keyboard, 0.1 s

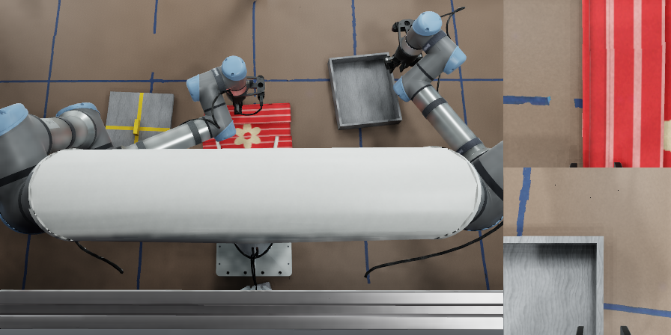R 516 1510 754, 0 100 0, 99 0 11, 36. L -66 1573 638, 1 100 -1, 4 -1 -100, 37. Camera 1602, -1 97 24, 100 1 0

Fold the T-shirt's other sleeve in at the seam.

R> x1 L> x37
